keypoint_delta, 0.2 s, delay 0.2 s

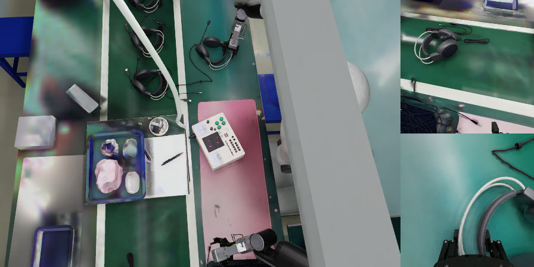R 157 1466 975, -23 88 -41, -96 -13 25, 43. L 69 1324 -51, -62 76 -20, -31 0 95, 69. Camera 1499, 0 94 33, 100 0 0

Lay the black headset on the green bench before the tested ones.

R501500501525504492474497507 L500500500499500504501500495
